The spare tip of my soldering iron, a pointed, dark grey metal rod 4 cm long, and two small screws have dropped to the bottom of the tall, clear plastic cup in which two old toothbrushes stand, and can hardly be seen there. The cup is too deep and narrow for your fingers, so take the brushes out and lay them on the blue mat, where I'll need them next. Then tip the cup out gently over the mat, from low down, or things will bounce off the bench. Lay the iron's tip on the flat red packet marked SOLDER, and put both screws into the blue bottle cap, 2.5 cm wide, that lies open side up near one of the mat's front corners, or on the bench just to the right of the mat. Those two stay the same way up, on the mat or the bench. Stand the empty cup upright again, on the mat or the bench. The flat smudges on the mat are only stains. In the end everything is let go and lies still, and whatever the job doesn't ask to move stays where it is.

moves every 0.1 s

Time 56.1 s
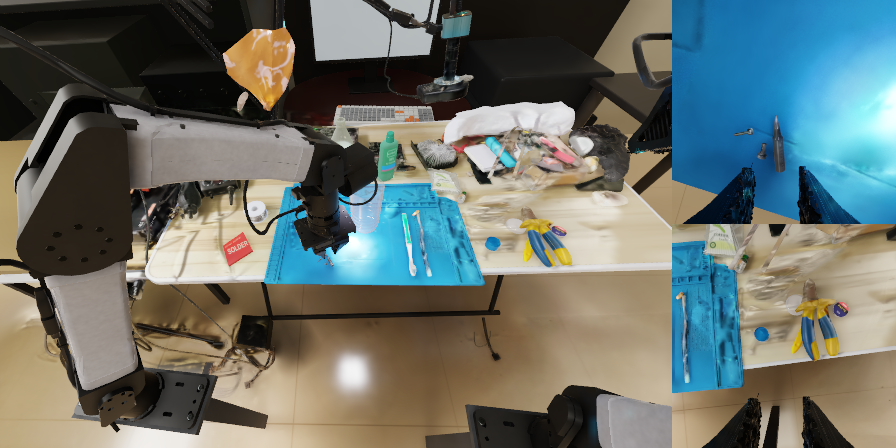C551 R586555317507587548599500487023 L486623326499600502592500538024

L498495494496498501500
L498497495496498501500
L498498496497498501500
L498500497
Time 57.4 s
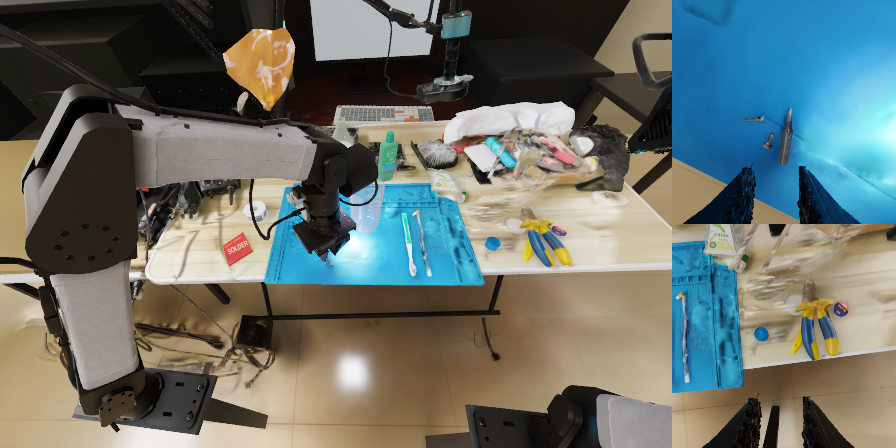C551 R586555317507587548599500487023 L486623325498600498584503555024

L505517495501493500500
L505516495501497499500
L504516496
L504515496
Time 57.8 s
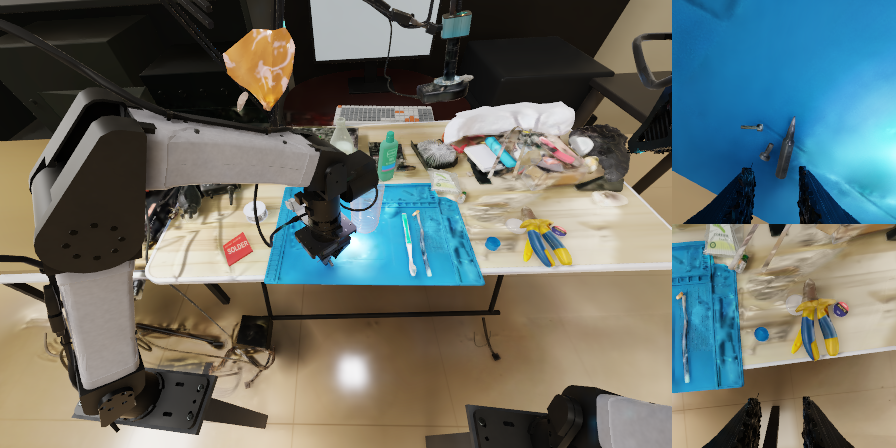C551 R586555317507587548599500487023 L486626325498600498580503559024

L504515496
L504515496
L503514495
L503512496
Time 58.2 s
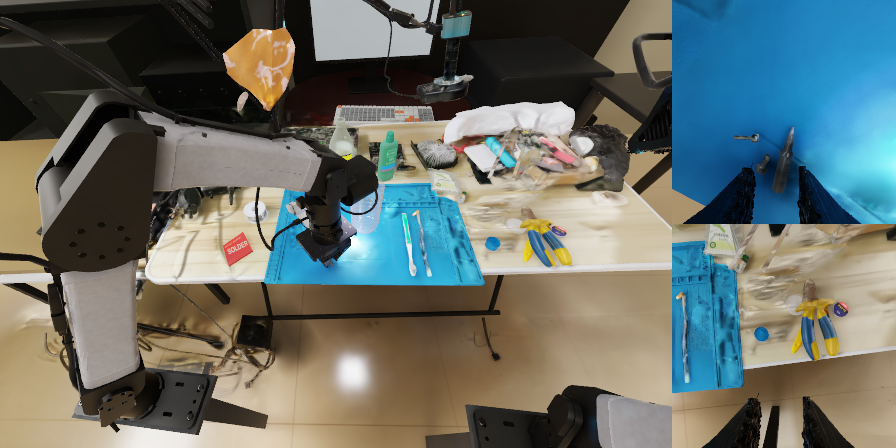C551 R586555317507587548599500487023 L486629325498600498580502560024

L503509496
L503508495
L502507495
L502507495
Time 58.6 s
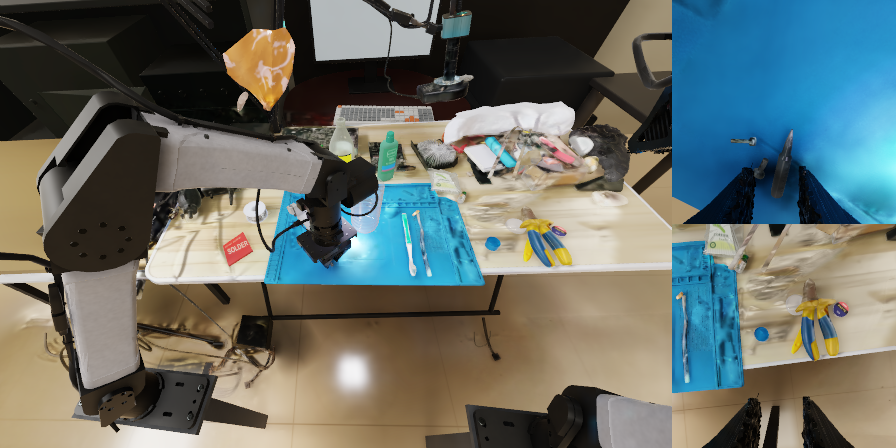C551 R586555317507587548599500487023 L487629325499600498580502560024

L502506496
L502503498
L502503498
L502503498
L502503498
L502503498
L502503498
L502503498
L502503498
L502503498
L502503498
L503500497
L504496495
L504499495
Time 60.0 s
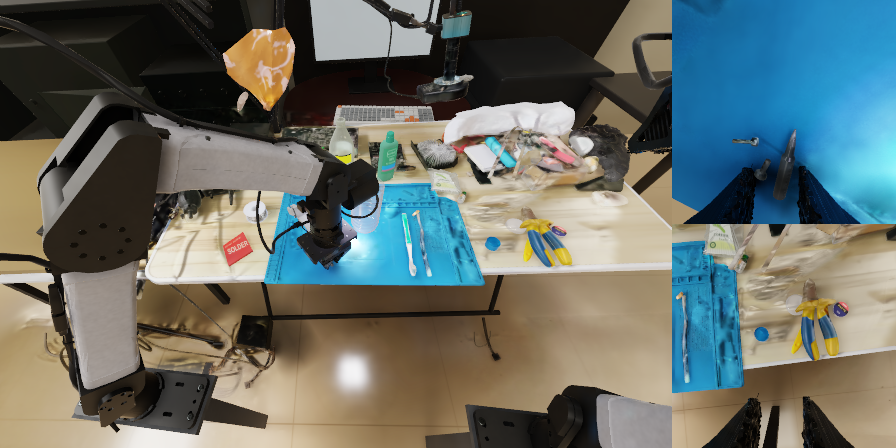C551 R586555317507587548599500487023 L487630324498600499580502560024

L505502494
L505503494
L505503494
L505503494
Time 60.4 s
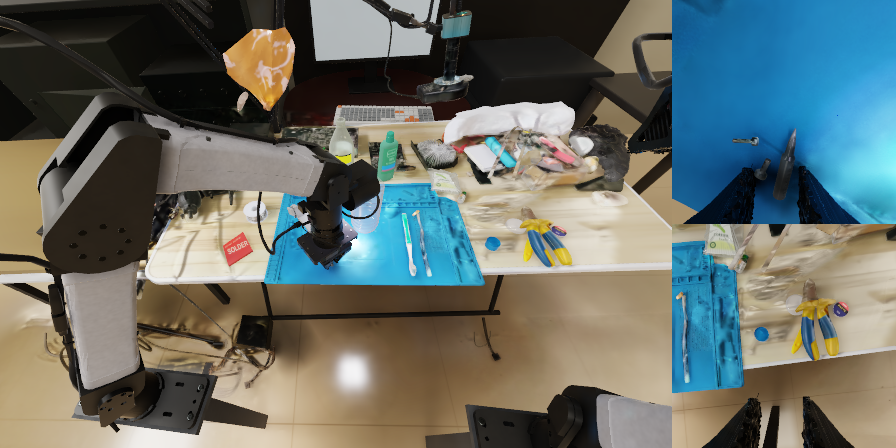C551 R586555317507587548599500487023 L487630324497600500580502560024

L505503494
L505503494
L505503494
L505503494
L505503494
L505503494
L505503494
L505503494
L505503494
L505503494
L505503494
L505496494
L505490494
L505490494
L505491494
L505491494
L505491494
L505491494
L505491494
L505491494
L501491498
L497491504
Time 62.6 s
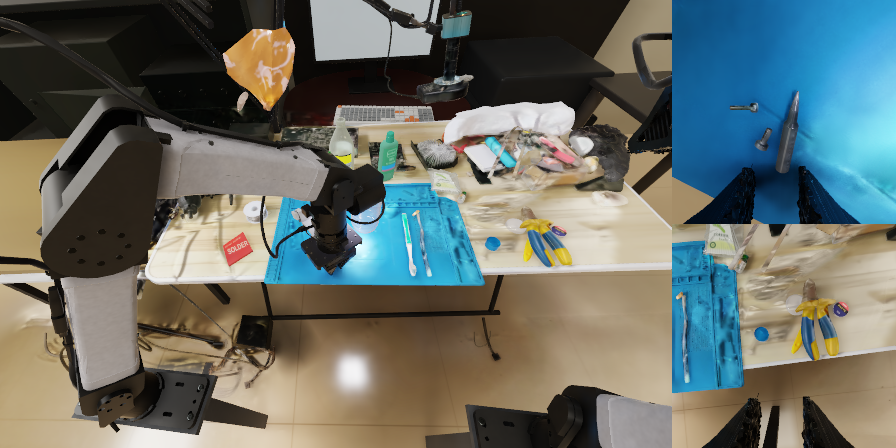C551 R586555317507587548599500487023 L489630321498600497582503557024

L497492507
L499492506
L499493506
L498495505
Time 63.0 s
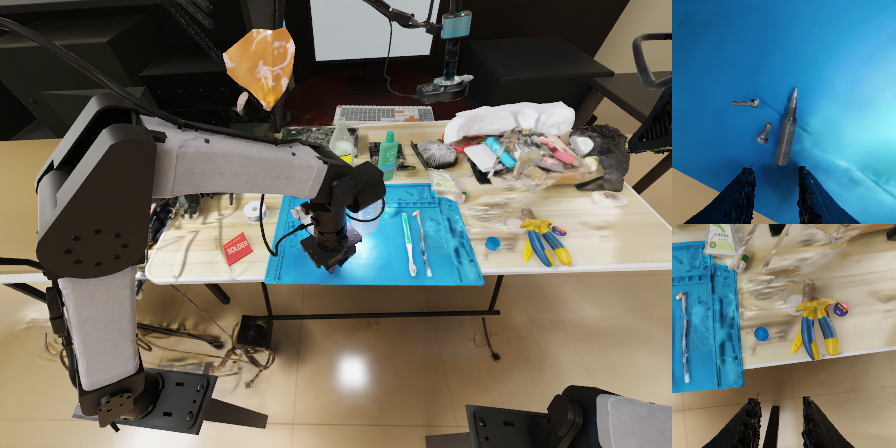C551 R586555317507587548599500487023 L489628321499600497582503558024

L498497504
L499499503
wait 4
L499503502
L497506504
L497508504
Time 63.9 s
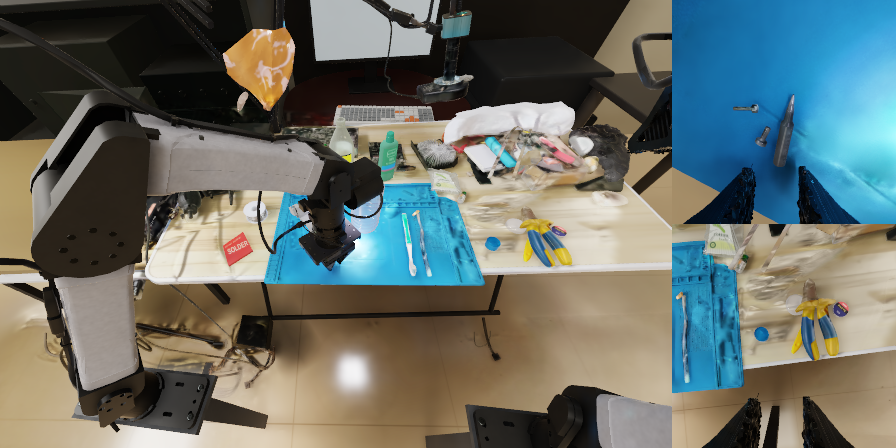C551 R586555317507587548599500487023 L488627322499600498581502559024

L498510503
L499512501
L500514501
L500514500
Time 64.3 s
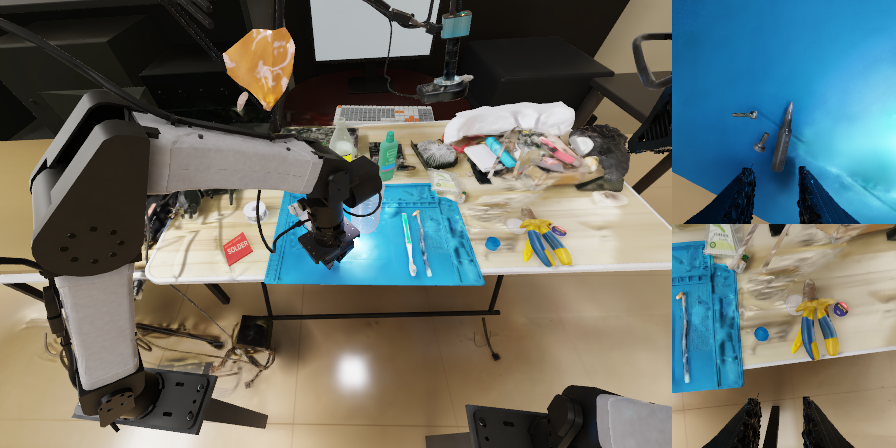C551 R586555317507587548599500487023 L488627323500600498581501559024

L499513500
L498513499
L498514499
L498513499
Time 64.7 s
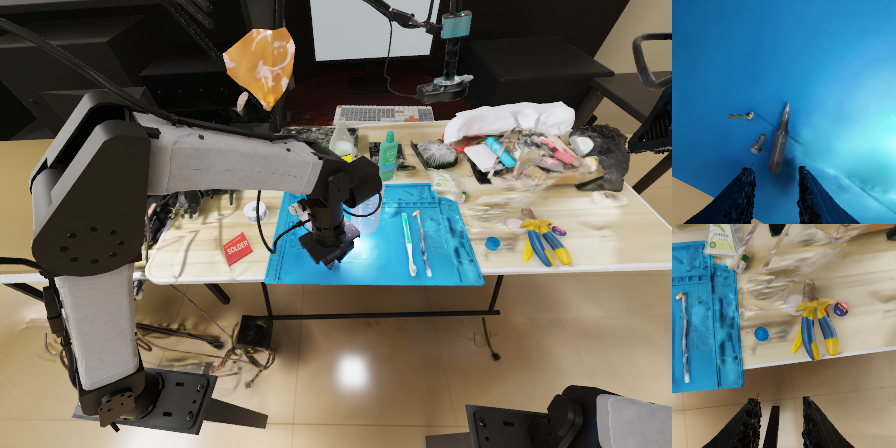C551 R586555317507587548599500487023 L488628323500600499581500559024

L498512499
L498510500
L498508500
L498507500
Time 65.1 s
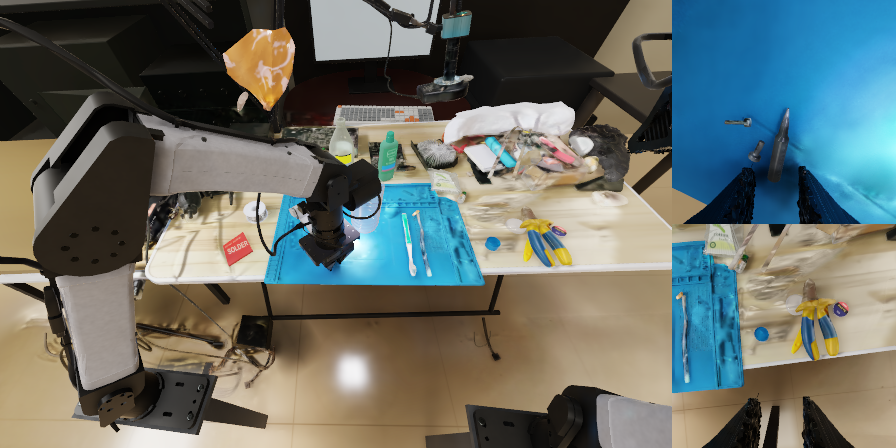C551 R586555317507587548599500487023 L488629323501600499581500559024

L498506499
L498504499
L498503499
L498503499
L498503499
L498502499
L498502499
L498502499
L498502499
L498502499
L498502499
L498502499
L498502499499500501494
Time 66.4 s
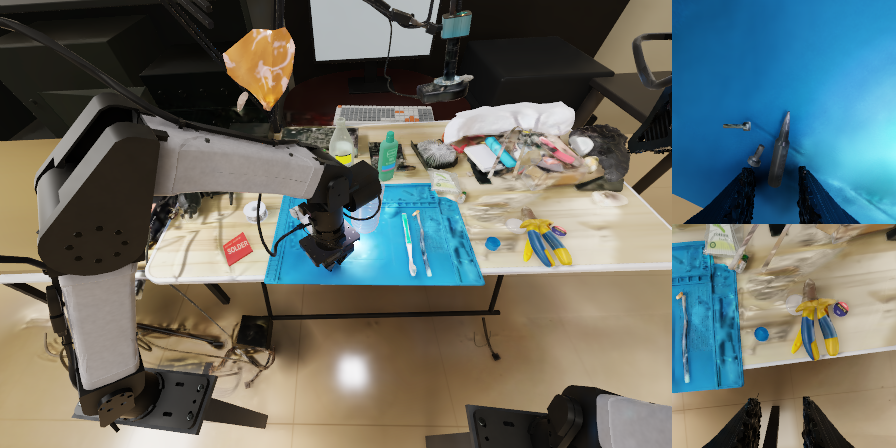C551 R586555317507587548599500487023 L488630323501600499581500558022

L498502500499500501494
L497502499499500502488
L497502498499500502489
L498500498499500502492
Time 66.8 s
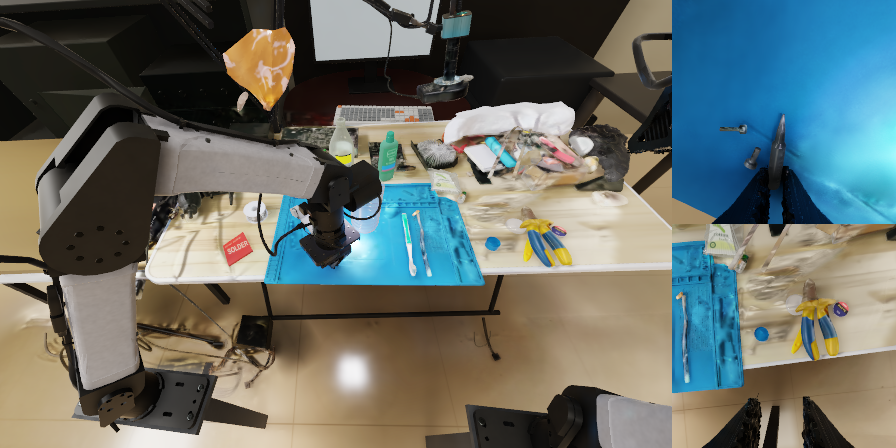C551 R586555317507587548599500487023 L488630323500600500581500558009

L498497497499500501495
L498497497498500501495
L499497497498500501495
L499497497
L499497497
L499481497498500501504
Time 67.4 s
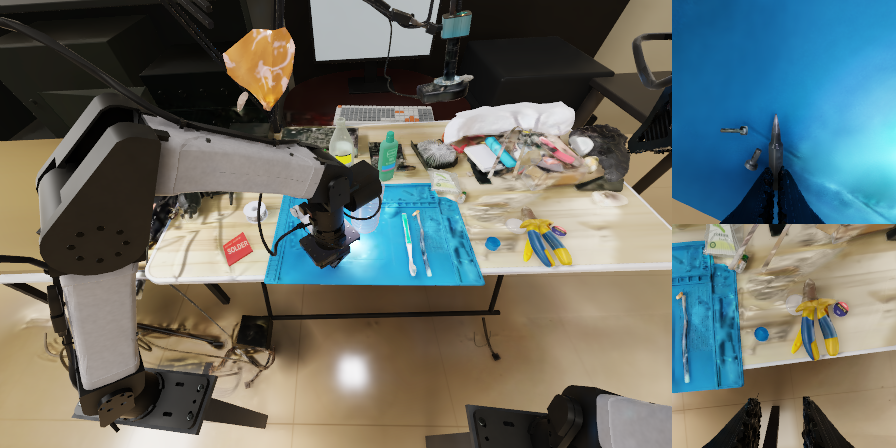C551 R586555317507587548599500487023 L488630324500600500581501558005

L499465497
L499466497
L503469500
L504476500501500497500
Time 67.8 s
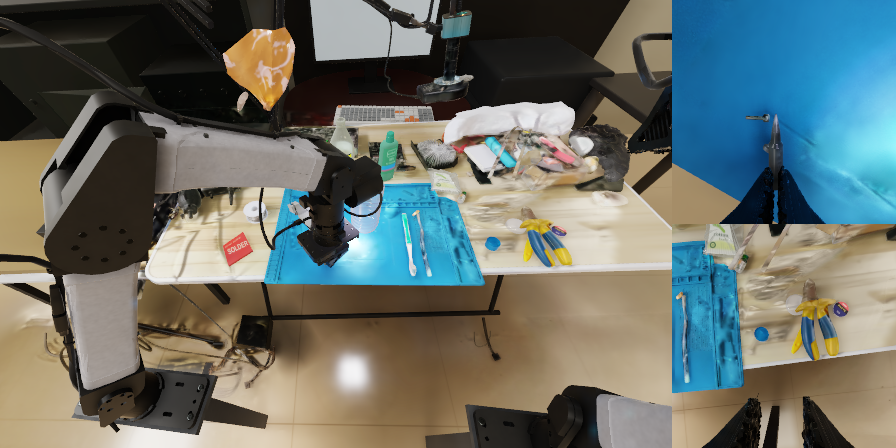C551 R586555317507587548599500487023 L486627322495600496581506558005

L505478501502500496500
L507478503503500495500
L508479504503500495500
L507481503503500495500
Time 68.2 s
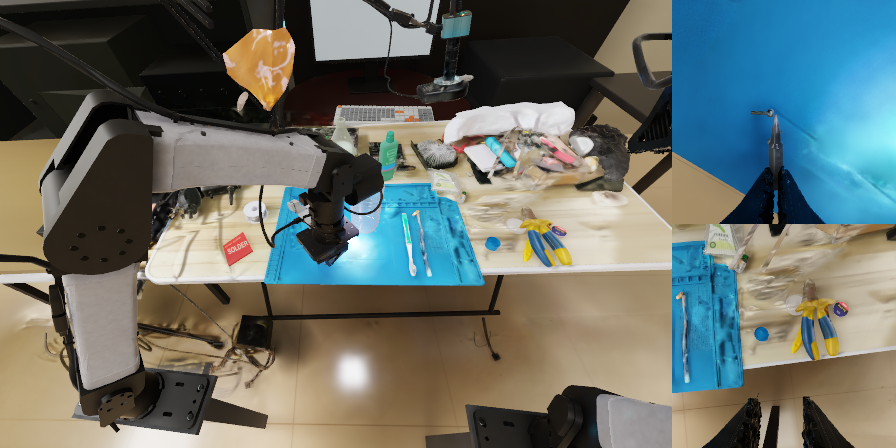C551 R586555317507587548599500487023 L487625323495600496581506558005

L506484502502500495500
L504490500501500497500
L502497499
L502501499
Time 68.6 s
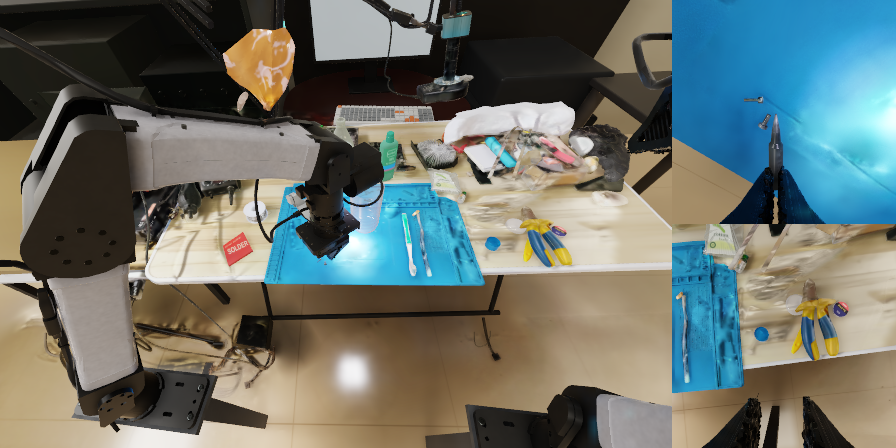C551 R586555317507587548599500487023 L488621323498600499581502558005

L501502499
L501502499
L501502499
L501502499
L501502499
L501502499
L501502499
L500502500
L500502500
L486502494500500499500
L473502488
L470502487501500499500
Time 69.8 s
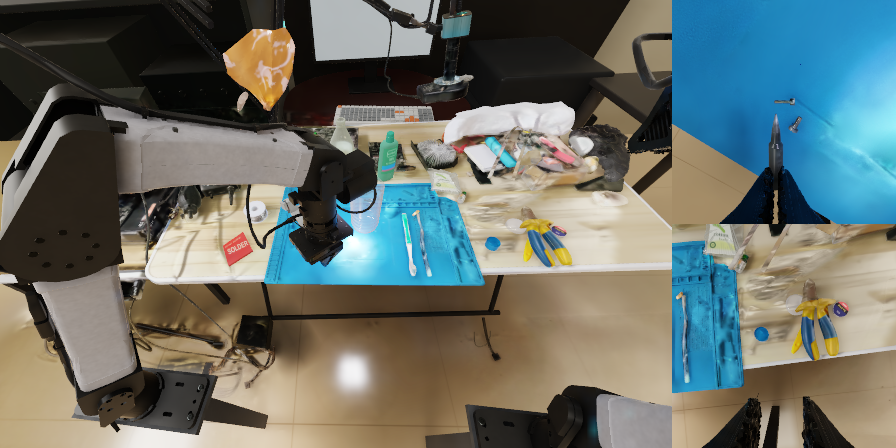C551 R586555317507587548599500487023 L482622319496600496581505558005

L469497490503500497500
L470497492504501496500
L464500488503501497500
L462501488502502498500
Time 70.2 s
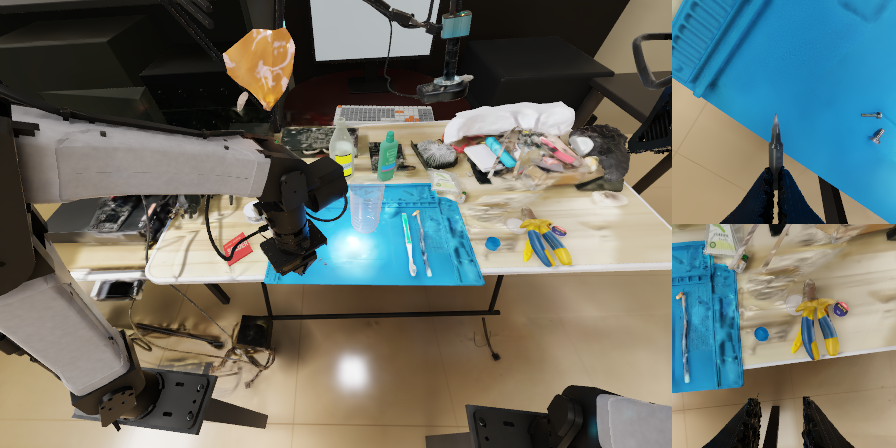C551 R586555317507587548599500487023 L471621314497600497581504558005

L462501488502503498500
L461502488502503498500
L472502492502503498500
L471502496502503498500
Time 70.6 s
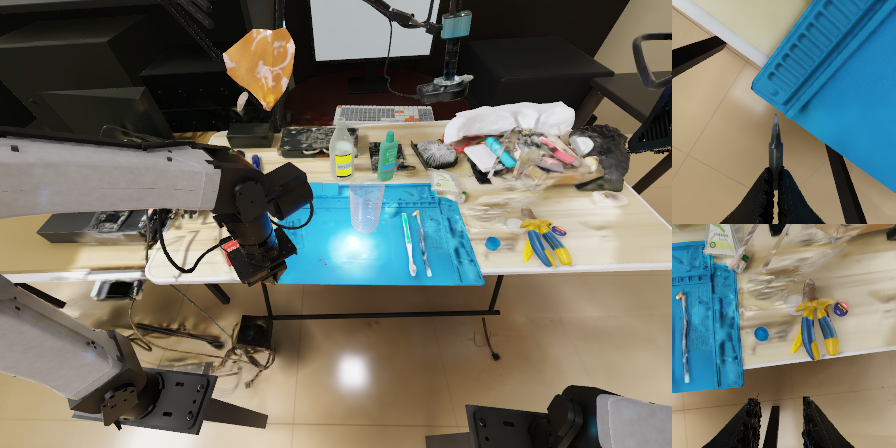C551 R586555317507587548599500487023 L459621310498600497582504557005

L467503500502504498500
L457505499502505499500
L467503500502505499500
L471503508502504499500
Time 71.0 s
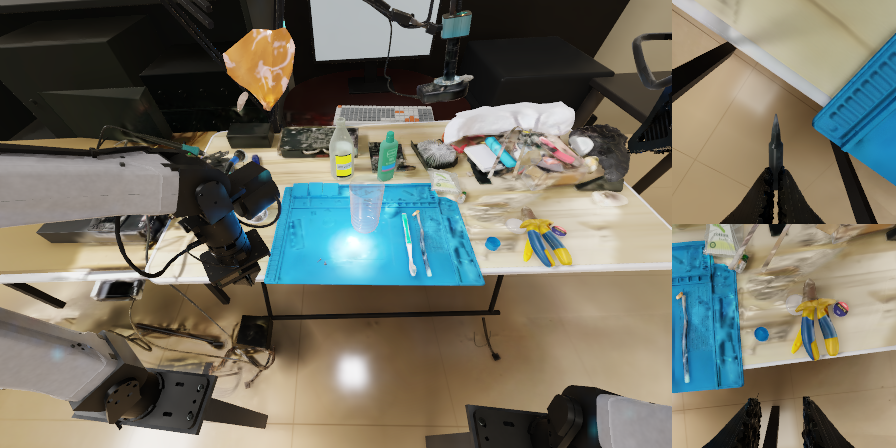C551 R586555317507587548599500487023 L448620310499600497583502556005

L470504517502503499500
L462506522
L473505515
L483504522501504500500
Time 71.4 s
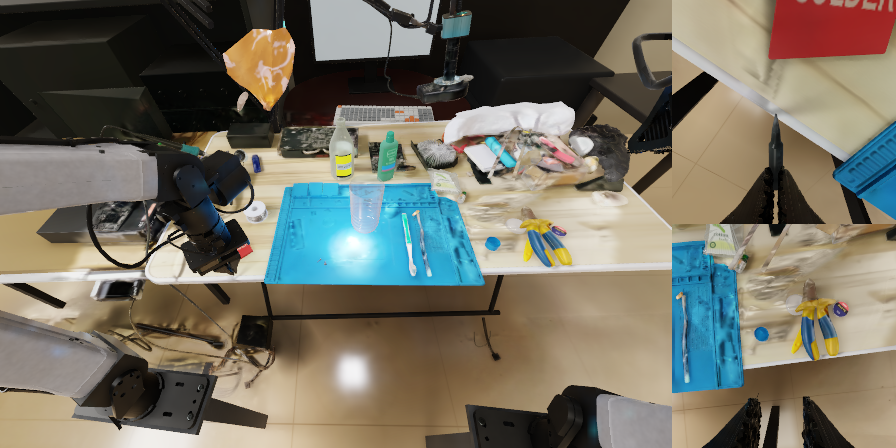C551 R586555317507587548599500487023 L439621316500600497581502558005

L489505530501503500500
L489504540
L491504535
L496507529503501499500
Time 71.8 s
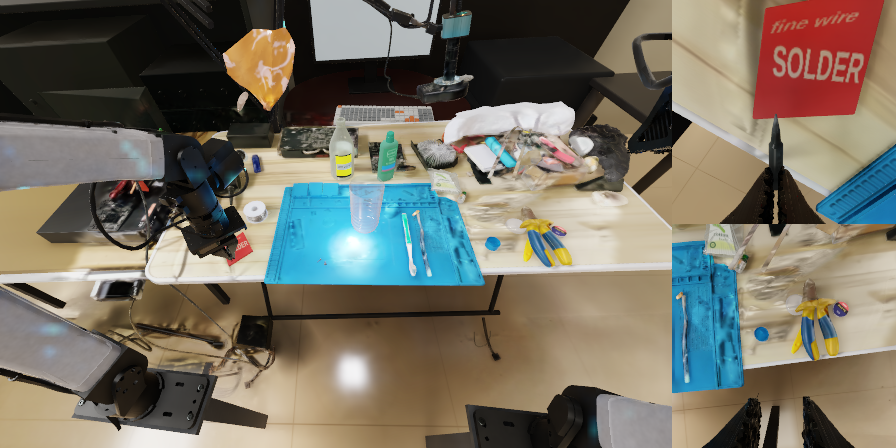C551 R586555317507587548599500487023 L435621325500600497582502557005

L498510524503500499500
L499512525503499499500
L499511525504499499500
L499509523504499499500
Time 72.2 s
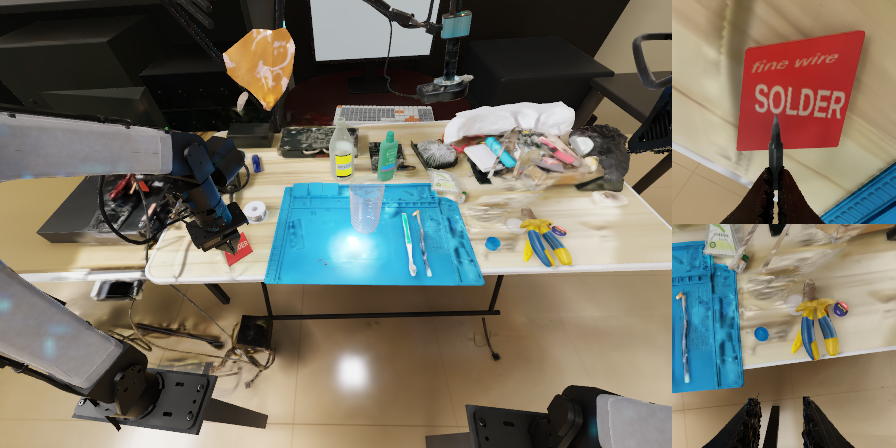C551 R586555317507587548599500487023 L435623329500600497581502558005

L499509516504499500500
L499511511502500500500
L499513506
L498515503500500501500
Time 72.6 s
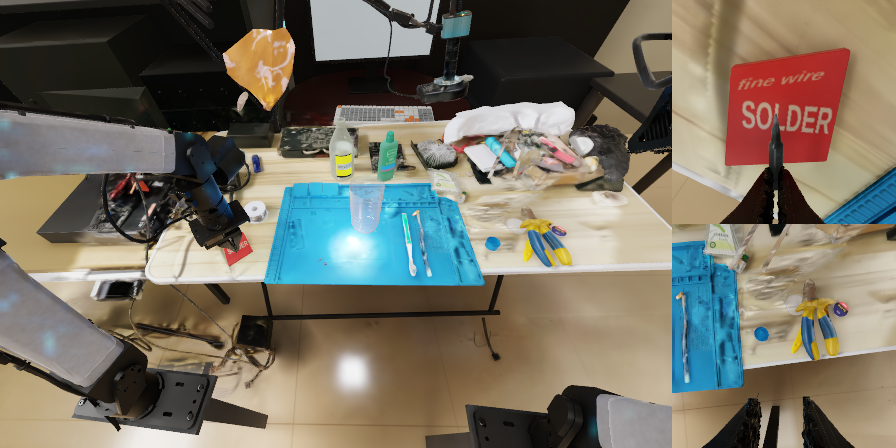C551 R586555317507587548599500487023 L435624332501600498581500558005

L497515501
L497515500
L496513499
L496513499
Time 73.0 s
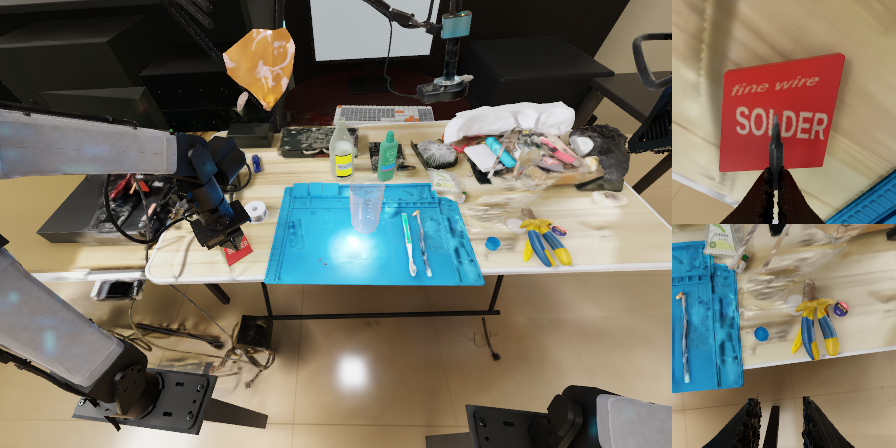C551 R586555317507587548599500487023 L435625333501600499581500558005

L496512498
L496512498
L496512498
L496510499
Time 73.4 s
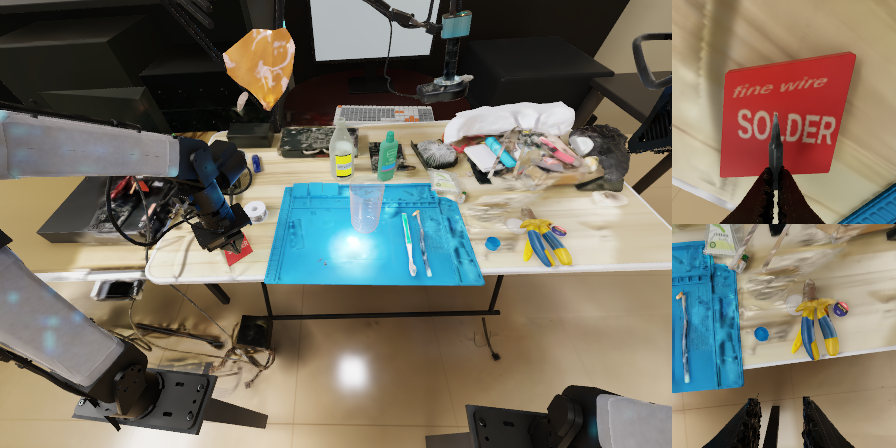C551 R586555317507587548599500487023 L435626332501600498581500558005

L497506501
L498502502
hold
hold
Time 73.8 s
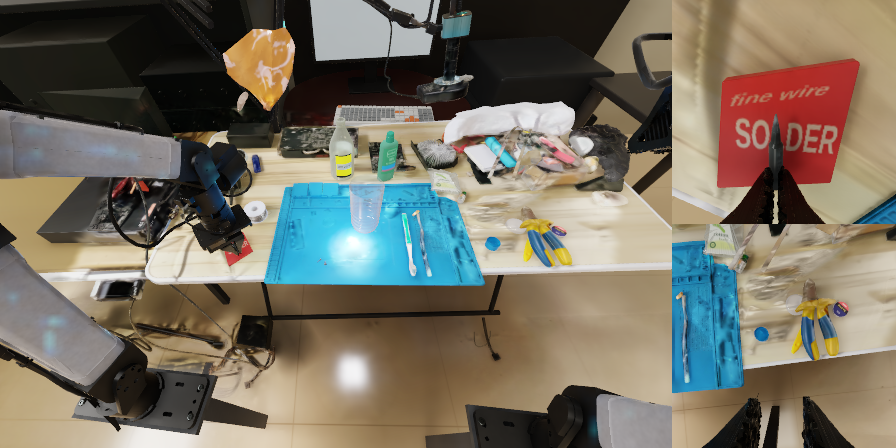C551 R586555317507587548599500487023 L435628332501600499581500558005

L498500499
L498500499
hold
hold
